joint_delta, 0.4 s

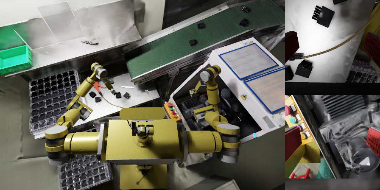R joints -57 84 -107 116 25 -143 -147, 416 -433 257, 2 1 -100, -1 -100 -1, 83. L joints -130 -85 131 -84 -36 104 10, 526 260 170, 3 -16 -99, -83 -56 6, 83. Camera -146 -1 1341, 47 0 -88, -1 -100 -1

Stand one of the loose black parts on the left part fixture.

L466504601648447336686500
